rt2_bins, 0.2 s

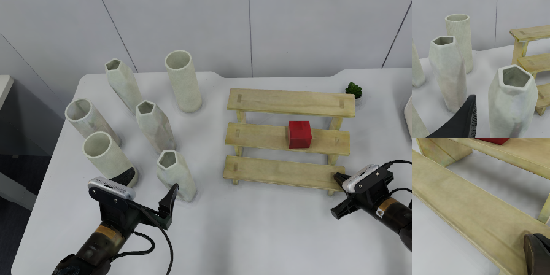R 344 -190 65, 71 51 -49, 60 -80 2, 0. L 255 224 240, 90 -30 -32, -32 -95 0, 99. Camera 5 -2 862, 49 17 -86, 8 -99 -14

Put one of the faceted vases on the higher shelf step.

0 128 128 128 128 128 128 255 131 127 132 128 128 128 0
